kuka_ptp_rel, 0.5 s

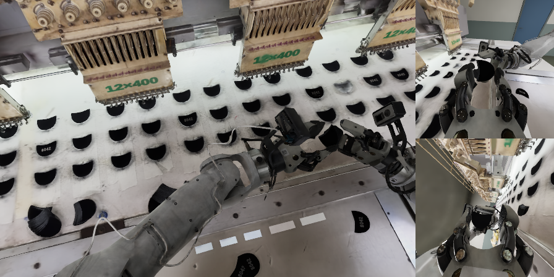R joints -89 -34 63 -99 46 -34 21, 421 -186 143, 69 70 20, 19 9 -98, 62. L joints 35 -70 -9 -77 45 -24 25, 398 -148 155, 13 -99 11, -99 -12 3, 41. Camera 184 171 697, 45 -11 -89, -24 -97 0

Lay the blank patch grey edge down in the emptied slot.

R: PTP_REL {A1 -0.49, A2 -0.52, A3 -0.16, A4 -2.09, A5 -2.16, A6 0.28, A7 -2.65}
R: GRIP(61.7)
L: GRIP(38.7)
